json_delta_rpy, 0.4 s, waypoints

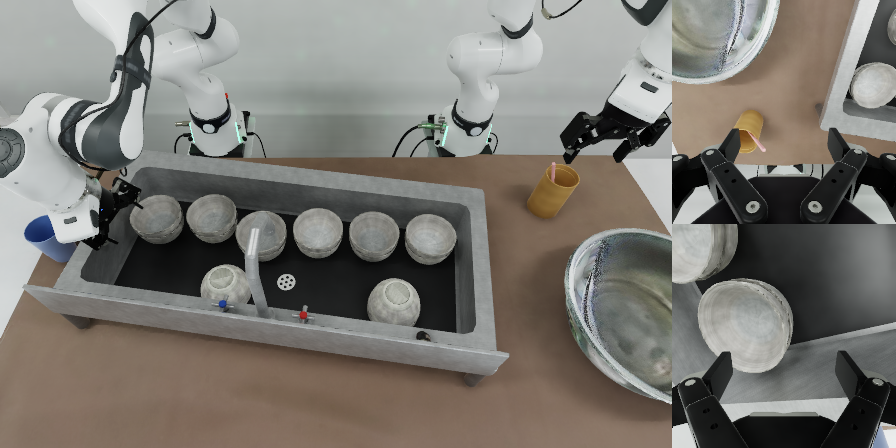R 501 -483 134, -31 8 -95, 81 -50 -31, 87. L 519 421 356, -7 1 -100, 2 -100 -1, 87. Camera 1046 -44 895, -58 2 -81, 1 100 2

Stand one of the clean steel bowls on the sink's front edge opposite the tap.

{"right": {"position": {"x": 0.4, "y": -0.4, "z": -2.6}, "rotation": {"roll": 0.4, "pitch": -0.2, "yaw": 0.1}}}
